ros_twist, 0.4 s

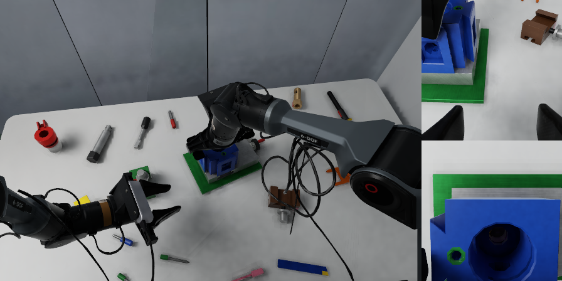R 389 -22 112, 25 6 -97, 30 -95 2, 98. L 269 104 103, 29 -86 -42, -95 -32 2, 52. Camera 10 48 710, 55 -8 -83, -14 -99 0

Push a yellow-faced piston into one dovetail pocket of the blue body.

right_twist: {linear: {x: 0.001, y: 0.001, z: 0.002}, angular: {x: 0.00, y: 0.00, z: 0.00}}
right_gripper: {position: 0.098}
left_twist: {linear: {x: 0.000, y: 0.000, z: 0.000}, angular: {x: 0.00, y: 0.00, z: 0.00}}
left_gripper: {position: 0.052}
